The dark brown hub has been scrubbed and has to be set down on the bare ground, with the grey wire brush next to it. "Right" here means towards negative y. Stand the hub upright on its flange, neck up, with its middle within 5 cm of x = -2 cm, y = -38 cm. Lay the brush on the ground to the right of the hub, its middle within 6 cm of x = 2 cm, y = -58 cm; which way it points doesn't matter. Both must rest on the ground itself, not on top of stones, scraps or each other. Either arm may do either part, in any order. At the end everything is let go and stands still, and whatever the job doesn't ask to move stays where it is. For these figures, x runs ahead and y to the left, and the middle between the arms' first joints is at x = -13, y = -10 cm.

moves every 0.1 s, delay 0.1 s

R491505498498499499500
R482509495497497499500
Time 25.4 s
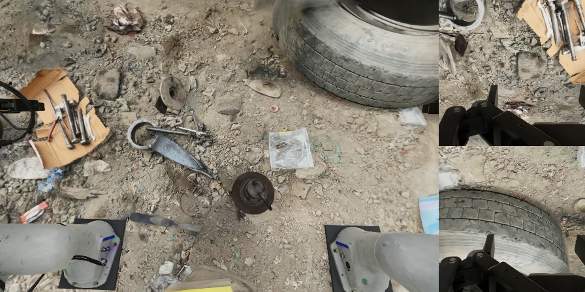C570 R637629319502588548400501503088e616585169 L366632323503588547400504500089e376585174

R466517491494495498500
R452522488492493498500
R438527484490491498500
R430530481489490498500
R427532479489490498500
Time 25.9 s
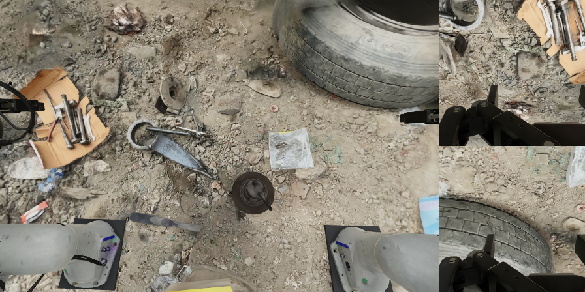C570 R624636315503592540400506494088e618584170 L366632323503588547400504500089e376585174

R426533479489490498500
R427533479488491498500
R427534480487491498500
R427535481486490498500
R426536482485490498500
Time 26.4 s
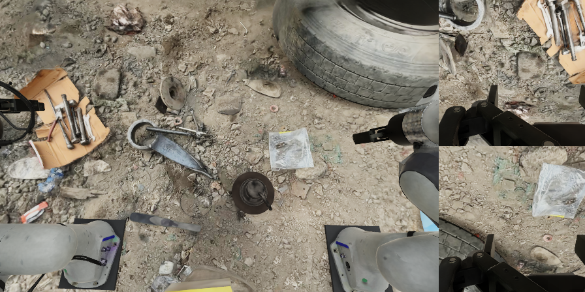C570 R598649307503596528403509479088e623582172 L366632323503588547400504500089e376585174

R425536482485490498500
R424534484485491497500
R422533486485491497500
R421533487485491497500
R420534487485490498500
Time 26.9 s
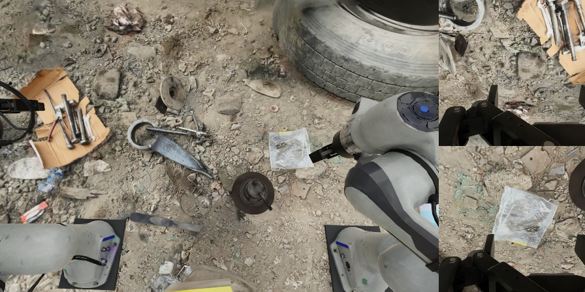C570 R574662299506599512408510463088e624571186 L366632323503588547400504500089e376585174

R419535486484490498500
R419536485484491498500
R418536484484491498500
R419539484484491498500
R421542483484491498500
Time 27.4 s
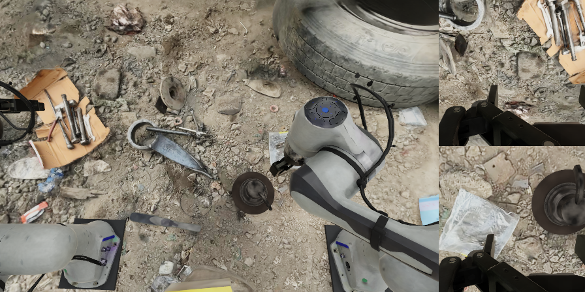C570 R548675292511599497415508449088e614561211 L366632323503588547400504500089e376585174

R434546485486492498500
R447549487487493497500
R465546491490494497500
R478542493492495498500
R486527497495497499500
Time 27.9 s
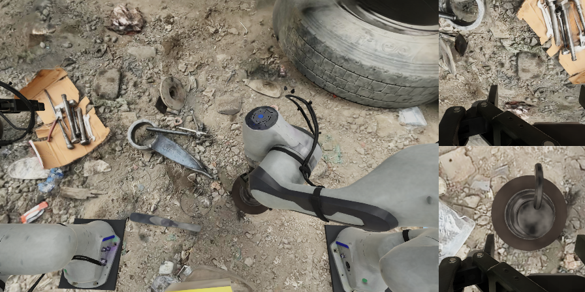C570 R530691285515597482421501438088e602560238 L366632323503588547400504500089e376585174

R491513500
R493503502
R495497504
R496497503
R497498503
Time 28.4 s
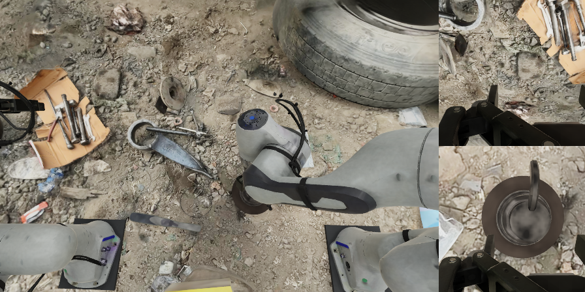C570 R528696284515596478422498437088e599562246 L366632323503588547400504500089e376585174

R497498502
R498499500
hold
hold
hold
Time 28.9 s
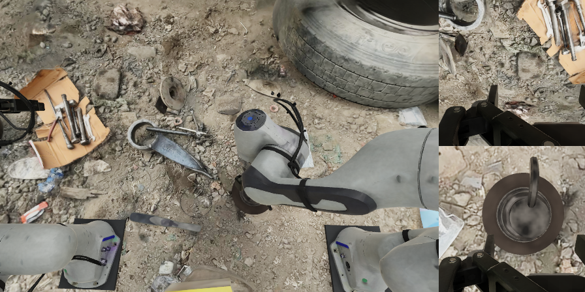C570 R527696285516597480423499437088e599562246 L366632323503588547400504500089e376585174

hold
hold
R503518496
R505536491
R507547488
R507553486
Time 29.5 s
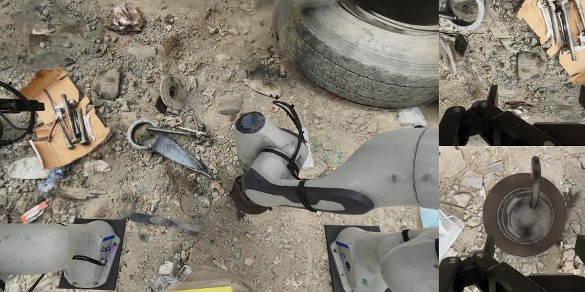C570 R527699284517597480422500437088e598563248 L366632323503588547400504500089e376585174

R507546488
R506538492
R505528495
R505522497
R504514498
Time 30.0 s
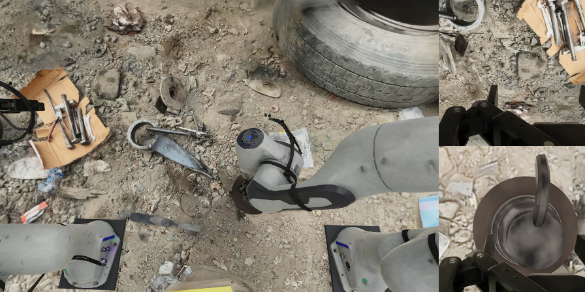C570 R529714280517596479423500437088e594567256 L366632323503588547400504500089e376585174

R503509499
R503505500
R503503501
R503503501
R503503501
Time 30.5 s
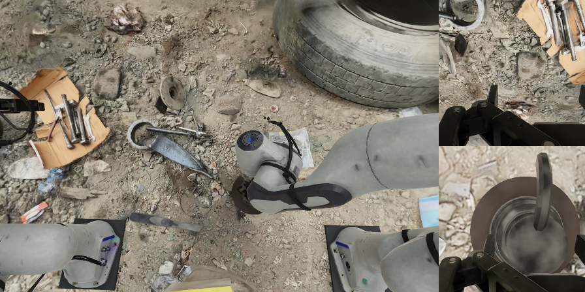C570 R529716279517596479423499437088e593568258 L366632323503588547400504500089e376585174

R503503501
R503502500
R502500500
hold
hold
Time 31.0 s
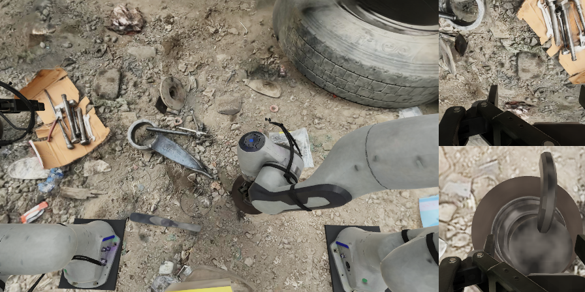C570 R530717280516597479422499437088e593568258 L366632323503588547400504500089e376585174

hold
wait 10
R501499500500500500460
R501500499500500499460
R501500499500500499460
R501500499500500499460
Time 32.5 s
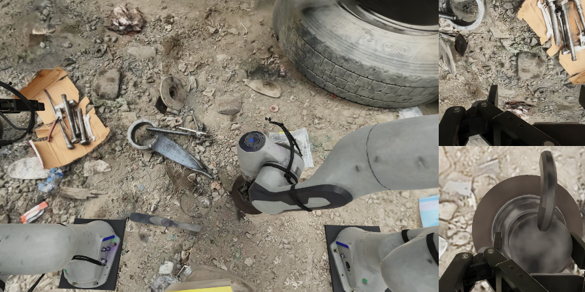C570 R530717280516597480422499437067e593568258 L366632323503588547400504500089e376585174

R503501499500500499460
R504501500500501499460
R504501500500501499460
R504501500500501499460
R504501500
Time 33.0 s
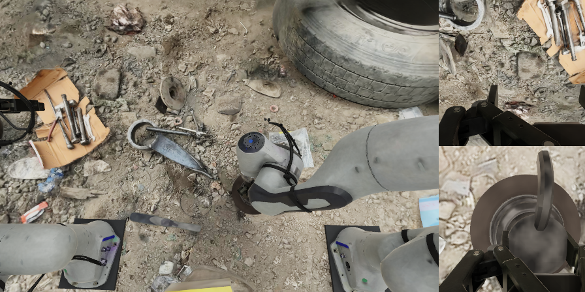C570 R529717280516597480423500437059e593567257 L366632323503588547400504500089e376585174

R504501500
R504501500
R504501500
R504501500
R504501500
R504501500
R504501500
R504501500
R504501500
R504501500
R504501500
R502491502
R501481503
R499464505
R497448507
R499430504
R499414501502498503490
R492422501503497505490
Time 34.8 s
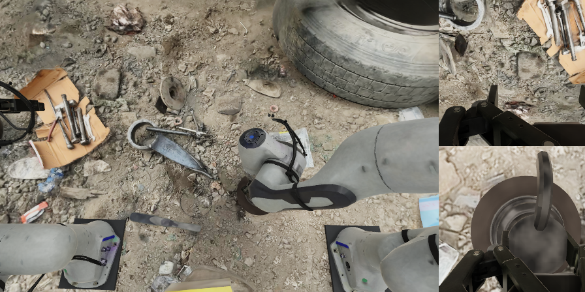C570 R534712279520595476420502440059e595566254 L366632323503588547400504500089e376585174

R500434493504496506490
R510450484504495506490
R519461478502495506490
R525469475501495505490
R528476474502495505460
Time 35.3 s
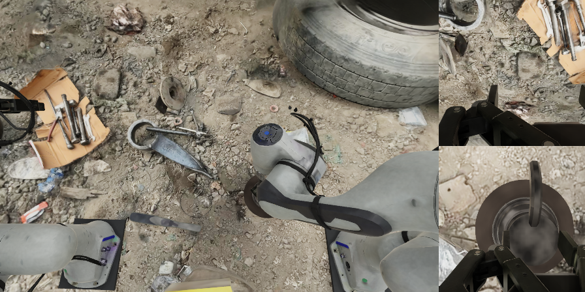C570 R541698276520595478420503440054e603560235 L366632323503588547400504500089e376585174

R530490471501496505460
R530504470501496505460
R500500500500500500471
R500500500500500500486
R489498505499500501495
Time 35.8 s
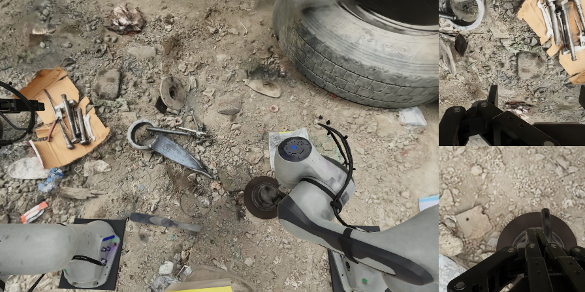C570 R554696268522596480420506441003e611560218 L366632323503588547400504500089e376585174

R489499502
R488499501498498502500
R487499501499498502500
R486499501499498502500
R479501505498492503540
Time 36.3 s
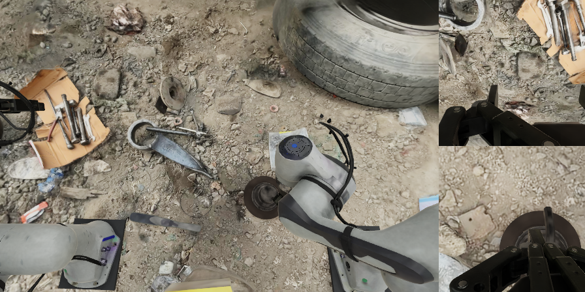C570 R555696269522595480419506442000e611560218 L366632323503588547400504500089e376585174

R472502509498486504540
R465504514497480505540
R460508517496476505540
R458511518495474506540
R456513518495474506540
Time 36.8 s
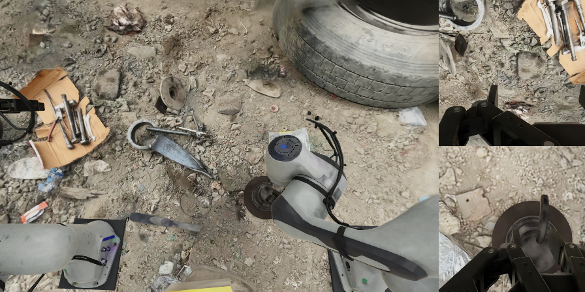C570 R549695272523596485429505430043e609559222 L366632323503588547400504500089e376585174

R457513517495475506540
R459512516495476505528
R468509511495482504516
R477507506496488504500
R484506503497493503500
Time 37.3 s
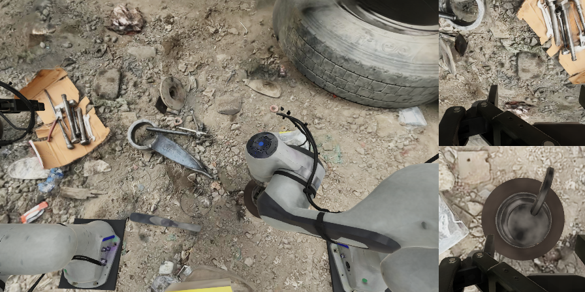C570 R538697277523596487448501414089e603560234 L366632323503588547400504500089e376585174

R488505502498495503500
R489504502498495503500
R489504502498496503500
R491504502498497502500
R493503501
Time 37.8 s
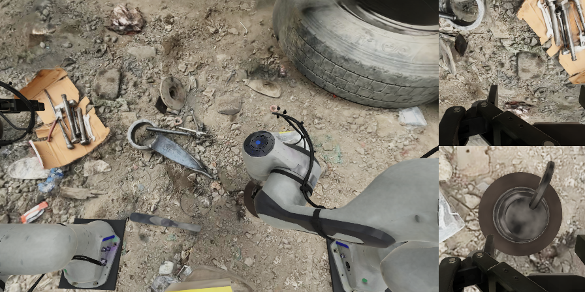C570 R536698278522597487452499412089e602560236 L366632323503588547400504500089e376585174

R496503500
R498501500
hold
hold
R502499500
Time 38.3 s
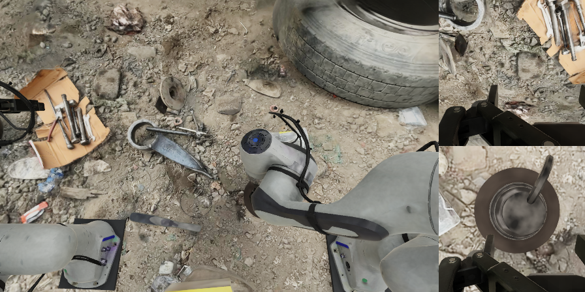C570 R535699278521597485453497412089e601561239 L366632323503588547400504500089e376585174

R502499500
R502499500
R502499500
R502499500
R502499500
R502499500
R502499500
R502499500
R502499500
R502499500
R502499500
R502499500
R507505499
R512511499502501499500
R515516499
R515519499503502499500
R512520499503502499500
R509521499502503499500
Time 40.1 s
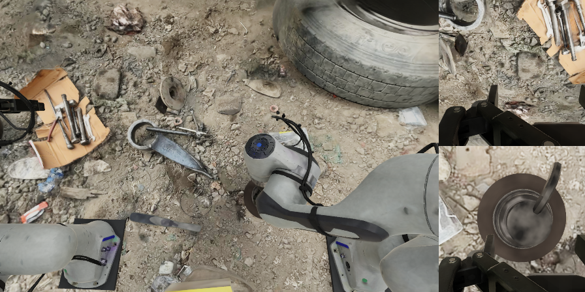C570 R539703277523597487454499411089e601561239 L366632323503588547400504500089e376585174

R506523498
R503526497
R502529496
R501531496
R500532496498502501500
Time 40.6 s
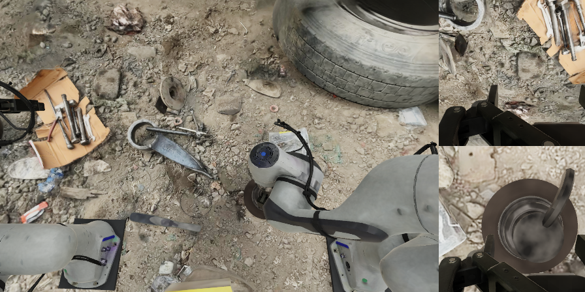C570 R543709277524597491453503412089e600561241 L366632323503588547400504500089e376585174

R500532496498502501500
R499525496497502501500
R498518496497503500500
R496512498498503500500
R495508499
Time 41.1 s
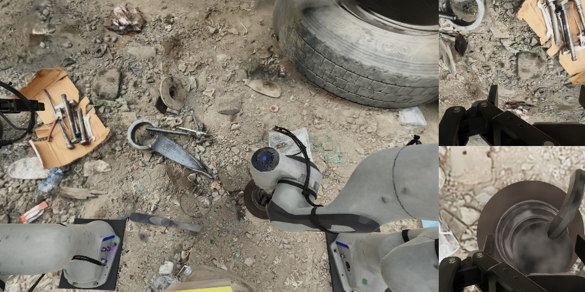C570 R544715276524597490453502412089e598563247 L366632323503588547400504500089e376585174

R495507500
R495507500
R495507499
R495506499
R495504499
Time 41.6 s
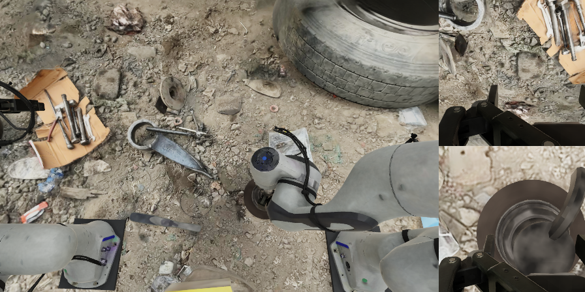C570 R544717276523597489452502413089e597563248 L366632323503588547400504500089e376585174

R496502499
R498500499
hold
R501498500
R502497500
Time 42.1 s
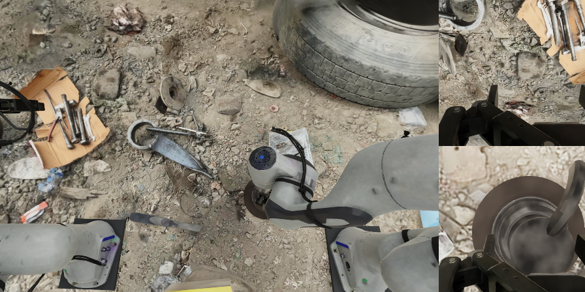C570 R542718276523597488451500413089e596564251 L366632323503588547400504500089e376585174

R502497501
R502497501
R502497501
R502497501
R502497501
R502497501
R502497501
R502498501
R502498501
R502499500
R503499499
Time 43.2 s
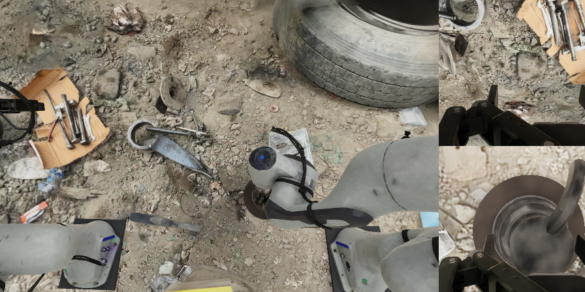C570 R542717276523597488451501413089e597564250 L366632323503588547400504500089e376585174

R503500499
R503500498500499500460
R502500499500499500460
R501500499500499500460
R500500499500499500460
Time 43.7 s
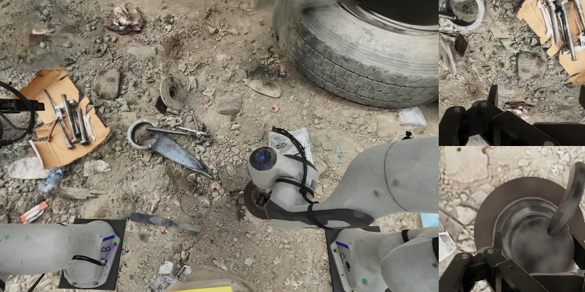C570 R543717276523597488451501413067e597564250 L366632323503588547400504500089e376585174

R502501502500500500460
R502501503499500500460
R502501503499500500460
R502501503
R502501503
R502501503
R502501502
R502501503
R502501502
R502501502
R502501502
R502501503
R502501502
R502501502
R502501503
R501491503
R499482504
R498475505
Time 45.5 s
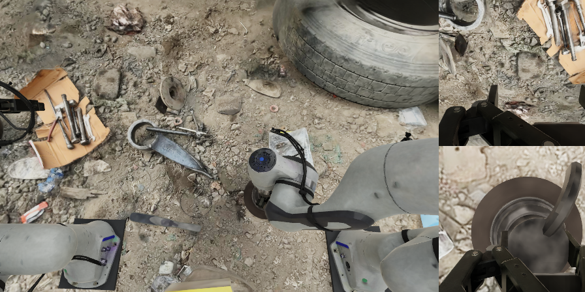C570 R542717275523597489452501412061e597564249 L366632323503588547400504500089e376585174

R497467506
R494462507
R489457508
R485460508504499502490
R482463507504499503490
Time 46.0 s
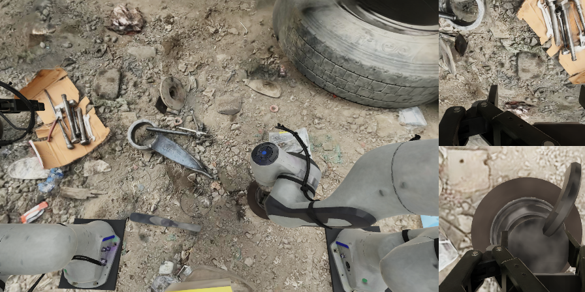C570 R546715276525596485451499413061e598563248 L366632323503588547400504500089e376585174

R482468506504499503490
R483471503503499502490
R484473502503499502490
R484474502502499502490
R484475503503499502490
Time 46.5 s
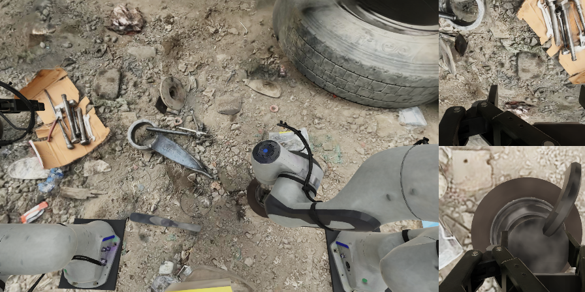C570 R545712276524596485450499413061e599562244 L366632323503588547400504500089e376585174

R486478505503499502490
R490485505503499501490
R495492504
R499500503
R501504501
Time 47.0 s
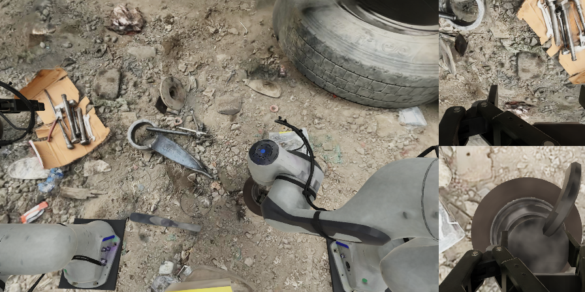C570 R541705277523597489452502412061e601561238 L366632323503588547400504500089e376585174

R501506501
R500506501
R500506501
R500506501
R499505501
R499504501
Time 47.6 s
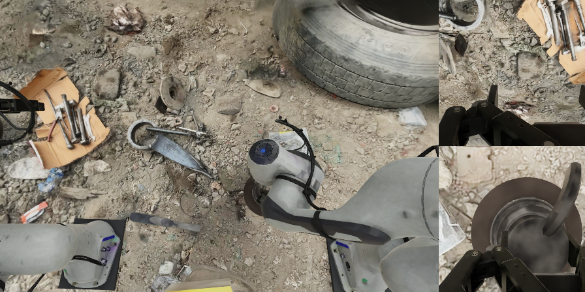C570 R542705277523597489452501412061e601561238 L366632323503588547400504500089e376585174

R497503502
R497501502
R497500503
R498499503
R499499502
